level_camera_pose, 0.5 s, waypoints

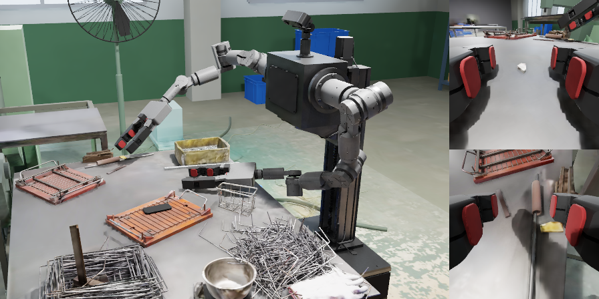R -480 785 2178, -59 60 -54, -57 15 80, 106. L -154 825 1912, -98 11 15, 15 4 99, 106. Camera 859, 0 34 94, 100 0 0
R380696795441560446443515580106 L462706728402511515515504599106

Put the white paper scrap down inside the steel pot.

L462708728402511515515504599106
